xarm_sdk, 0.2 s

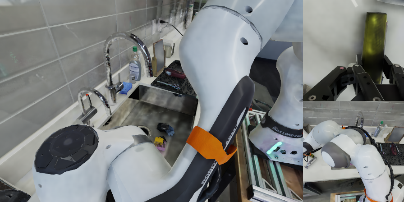R 487 540 193, 7 11 -99, -84 55 0, 36. Camera 337 568 688, 26 -75 -60, -93 -37 5
arm.set_servo_cartesian([486.6, 540.2, 193.3, -180.0, 7.8, -123.1])
arm.set_gripper_position(350)

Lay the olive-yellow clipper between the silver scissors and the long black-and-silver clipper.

arm.set_servo_cartesian([483.9, 529.4, 226.2, -180.2, 7.5, -123.7])
arm.set_gripper_position(0)
